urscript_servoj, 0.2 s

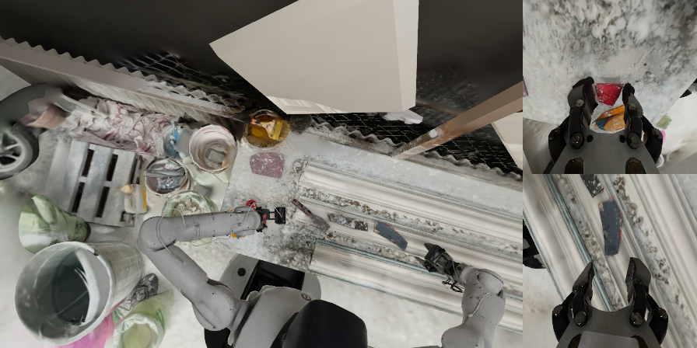R joints 39 -45 -95 -61 -42 -52 -55, 441 -425 118, 16 64 -76, 96 -28 -3, 58. L joints -9 -19 32 -126 23 -4 -45, 301 217 50, 16 -27 -95, -89 -45 -2, 46. Camera 287 221 1438, 14 6 -99, 41 -91 0
servoj([0.6845, -0.7882, -1.6614, -1.0726, -0.7338, -0.9070, -0.9580]) # right
rq_move(131) # right
servoj([-0.1568, -0.3314, 0.5633, -2.2003, 0.3975, -0.0661, -0.7793]) # left
rq_move(157) # left

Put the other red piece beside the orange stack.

rq_move(129) # right
servoj([-0.0281, -0.3299, 0.5435, -2.2118, 0.4764, -0.0218, -0.7392]) # left
rq_move(253) # left
